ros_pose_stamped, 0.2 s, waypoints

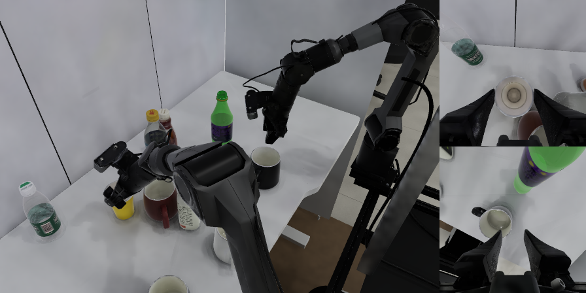R 256 -165 141, 19 2 -98, 59 -81 10, 42. L 483 182 95, 64 7 -77, 10 -99 0, 73. Camera -41 519 754, 41 -62 -67, -83 -56 0
right_pose: {position: {x: 0.2563, y: -0.1655, z: 0.1409}, orientation: {x: 0.945, y: 0.312, z: 0.096, w: 0.020}}
right_gripper: {position: 0.0416}
left_pose: {position: {x: 0.4825, y: 0.1820, z: 0.0946}, orientation: {x: -0.939, y: -0.048, z: -0.341, w: 0.019}}
left_gripper: {position: 0.0731}

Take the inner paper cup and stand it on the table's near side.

right_pose: {position: {x: 0.2564, y: -0.1656, z: 0.1407}, orientation: {x: 0.945, y: 0.312, z: 0.096, w: 0.020}}
right_gripper: {position: 0.0419}
left_pose: {position: {x: 0.4815, y: 0.1822, z: 0.1217}, orientation: {x: -0.938, y: -0.050, z: -0.342, w: 0.019}}
left_gripper: {position: 0.0706}
